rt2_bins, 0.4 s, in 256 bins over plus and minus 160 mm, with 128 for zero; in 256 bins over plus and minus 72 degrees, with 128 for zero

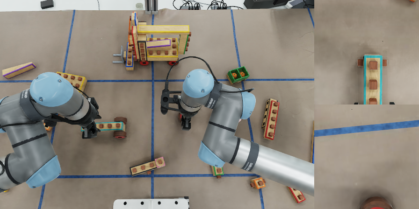R 423 -137 15, -1 -1 -100, 99 -11 0, 68. L 380 191 89, 0 -7 -100, 100 1 0, 48. Camera 186 -21 805, 35 -1 -94, -2 -100 0

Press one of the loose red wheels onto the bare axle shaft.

0 128 128 128 128 128 128 174 128 127 117 128 128 128 116
